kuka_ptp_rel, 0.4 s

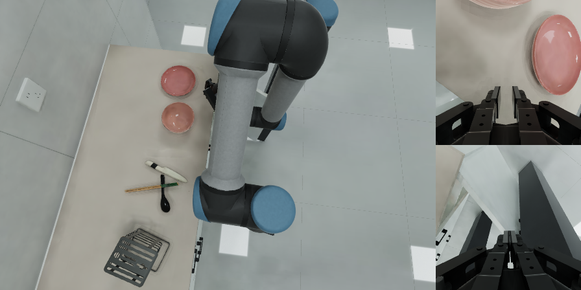R joints -232 -89 151 -130 -88 -6, 232 -394 550, -20 31 -93, -73 -68 -7, 1. L joints -261 -39 131 -198 -58 -135, 329 -99 435, 55 -15 -82, 68 -49 55, 15. Camera 134 373 1371, 8 -26 -96, -95 -30 0

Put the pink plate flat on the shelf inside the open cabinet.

R: PTP_REL {A1 -3.79, A2 -2.45, A3 -4.51, A4 6.85, A5 -0.33, A6 6.83}
R: GRIP(0.0)
L: PTP_REL {A1 6.74, A2 -0.52, A3 -3.82, A4 -0.56, A5 -4.73, A6 -0.12}
L: GRIP(15.3)
